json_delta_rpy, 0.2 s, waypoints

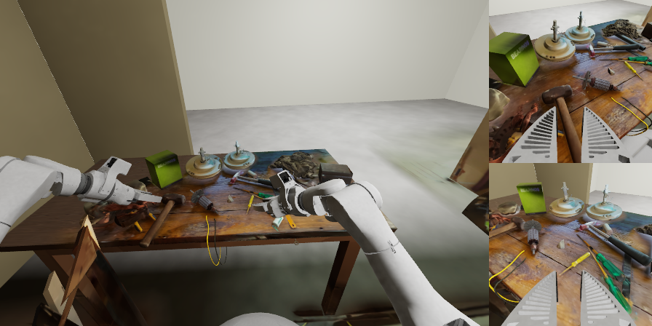R 453 -32 87, 66 45 -60, 56 -83 0, 42. L 470 370 132, 61 -35 -71, -50 -87 0, 47. Base. Camera -119 24 595, 87 0 -49, -3 -100 -4

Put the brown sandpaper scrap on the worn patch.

{"right": {"position": {"x": 0.3, "y": -0.1, "z": 0.0}, "grip": 0.37}, "base": {"forward": 10.4, "left": 2.1, "turn_left": -0.2}}
